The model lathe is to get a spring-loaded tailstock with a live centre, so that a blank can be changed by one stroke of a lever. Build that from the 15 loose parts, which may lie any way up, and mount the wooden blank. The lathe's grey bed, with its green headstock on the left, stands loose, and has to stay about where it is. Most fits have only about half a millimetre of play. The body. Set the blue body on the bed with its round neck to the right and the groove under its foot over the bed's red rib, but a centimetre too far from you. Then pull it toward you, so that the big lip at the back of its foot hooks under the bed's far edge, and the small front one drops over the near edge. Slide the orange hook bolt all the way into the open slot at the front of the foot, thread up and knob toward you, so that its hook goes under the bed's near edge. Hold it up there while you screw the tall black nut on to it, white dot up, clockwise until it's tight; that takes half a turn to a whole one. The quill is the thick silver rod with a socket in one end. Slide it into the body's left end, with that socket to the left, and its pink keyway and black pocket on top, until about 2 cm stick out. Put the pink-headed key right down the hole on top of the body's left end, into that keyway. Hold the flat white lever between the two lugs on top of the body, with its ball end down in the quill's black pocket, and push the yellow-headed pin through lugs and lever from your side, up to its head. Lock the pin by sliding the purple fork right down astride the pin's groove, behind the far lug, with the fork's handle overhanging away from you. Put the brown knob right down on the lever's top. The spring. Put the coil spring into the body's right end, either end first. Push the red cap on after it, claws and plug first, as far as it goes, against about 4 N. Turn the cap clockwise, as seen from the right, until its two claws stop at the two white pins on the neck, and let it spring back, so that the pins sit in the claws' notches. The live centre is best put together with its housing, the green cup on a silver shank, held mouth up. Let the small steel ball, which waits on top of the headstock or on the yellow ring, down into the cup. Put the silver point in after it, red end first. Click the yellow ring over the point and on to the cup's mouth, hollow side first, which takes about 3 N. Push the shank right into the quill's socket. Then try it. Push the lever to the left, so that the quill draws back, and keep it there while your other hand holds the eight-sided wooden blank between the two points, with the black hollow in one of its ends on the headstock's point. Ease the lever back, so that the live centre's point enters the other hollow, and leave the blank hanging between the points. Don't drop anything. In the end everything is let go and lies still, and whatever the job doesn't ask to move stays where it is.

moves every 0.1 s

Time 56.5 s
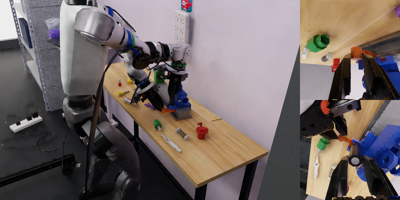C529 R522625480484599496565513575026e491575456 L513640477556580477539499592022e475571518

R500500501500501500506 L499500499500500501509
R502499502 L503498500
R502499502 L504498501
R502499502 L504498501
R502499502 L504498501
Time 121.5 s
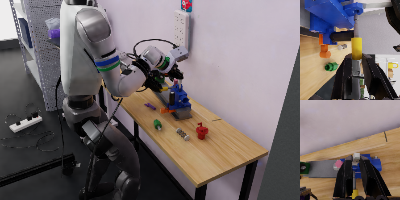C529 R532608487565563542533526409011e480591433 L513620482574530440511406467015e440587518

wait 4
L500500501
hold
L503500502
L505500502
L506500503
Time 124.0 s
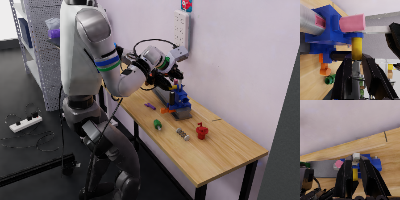C529 R532608487565563542533526410011e480591433 L523620485574530440512406467015e449586518

R501501497507500502490
R501500498506500502490
R501499499504500501490
hold
hold
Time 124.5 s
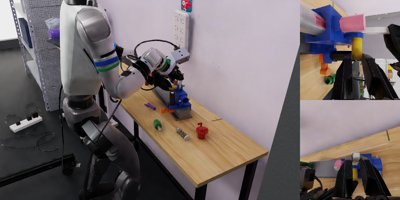C529 R533609487564562546533532411011e479591432 L523620485574530440512406467015e449586518

hold
hold
R500499501500500500514 L500500501501500500514
R500499501500500500511 L500500501501500500512
R500499500500500500508 L500499500501500500509
L499499498
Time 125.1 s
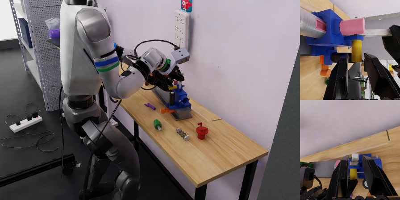C529 R533609487564562546533532411022e479591431 L523620486575531441512407466025e449586518

L498500499
L498501500
R497497498 L494500502
R494495495 L489498505
R487489491 L481494512
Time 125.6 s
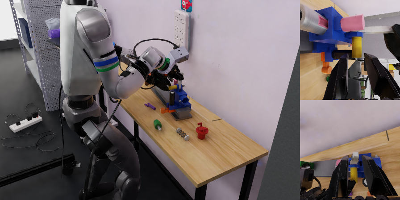C529 R531607486564562546533532411022e479591430 L521620487574531441512407466025e448585520

R482485487 L477490517500501499500
R483483488498494493500 L480491515509510498500
R487485491496488485500 L486493509517518496500
R489487492494482477500 L486501507524525496500
R490487494493479473500 L483507506527527496500
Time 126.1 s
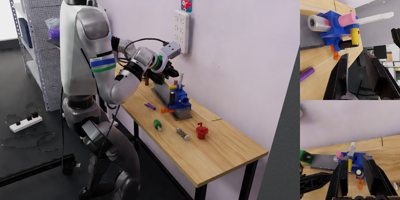C529 R526601480567553552550520416022e476591421 L513617493563541434498415447025e445580528

R491484494493477471500 L481512508529528497500
R492481495494476470500 L481514509529529497500
R492480493494476469500 L482518510530529497500
R493479492494476468500 L482520512530528497500
R493478492495475468500 L483522512530528496500
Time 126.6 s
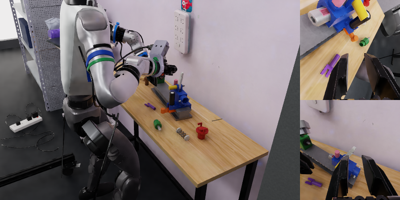C529 R522594476562531572578482440022e478581402 L506623496537566434465445424025e451573533

R494478492495475468500 L484522512530528496500
R495480491494476468500 L487523511531528495500
R496481491493476468500 L490522512531528495500
R496483491493476467500 L492522511531528495500
R498484490493476467500 L494522510532528495500
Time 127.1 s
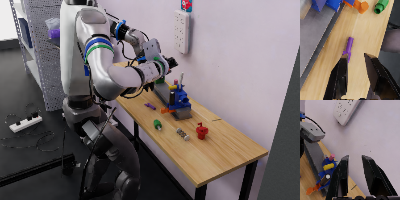C529 R520587473542514590576441473022e479569393 L501631499519588456430481431025e457569534

R498488491493476467500 L497521506528525496500
R499489491492476467500 L500520505524521496500e515506488
R500493493492478470500 L502519504515512497500e509509488
R501497493492481474500 L505517505509505497500
R502500494494487481500 L504512506504500499500
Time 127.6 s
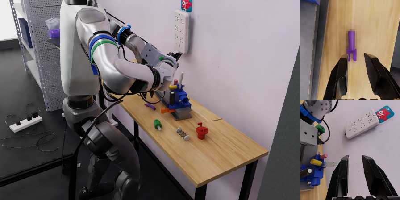C529 R518583471515511598548412502022e484565394 L500639499514595474415498447025e463571530

R502501494495491487500 L504506505
R503501495497496493500 L504502505
R505500496499499496500 L504501504
R505500497 L503501504
R506499497 L503500503
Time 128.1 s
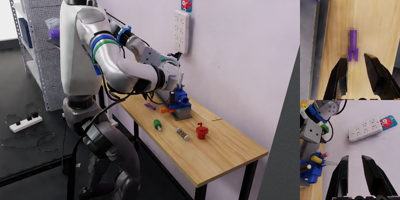C529 R517584471508513599541409508022e486565395 L501640500514596475415498447025e463572529

R506498497 L503500502
R506498497 L502500502
R504498498 L502500502
R503499499
hold
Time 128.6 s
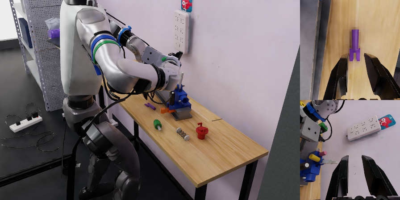C529 R519583470510512599540409507022e486565395 L501640500515596475415499447025e463572529

hold
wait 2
L501506498
L502513496501501500500
L502518495
L500519497
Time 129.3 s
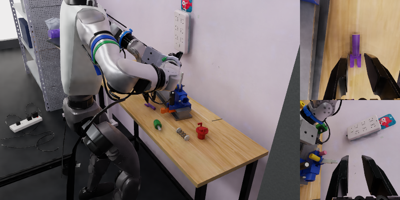C529 R519583470510512599540409507022e486565395 L503643498515596475415500447025e464574526

L499516499
L499514499
L499510499
L499507499
L498504501501500500493
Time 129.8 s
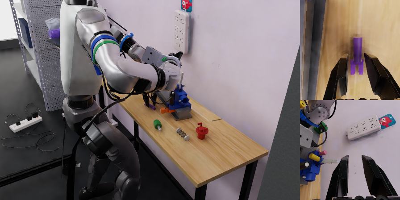C529 R519583470510512599540409507022e486565395 L503648498515596476415500447024e465576523

L498503500500500500493
L498502500
L498502500
L498502500
L498501500
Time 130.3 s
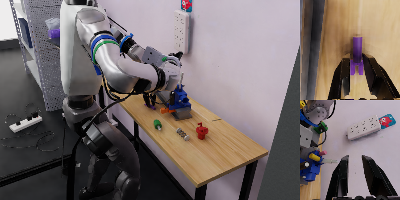C529 R519583470510512599540409507022e486565395 L503648498516596476415500447019e465576523

L498501500501500501482
L499501500500500501482
L499500499500500501489
L499500500500500500489
L499500500500500500489
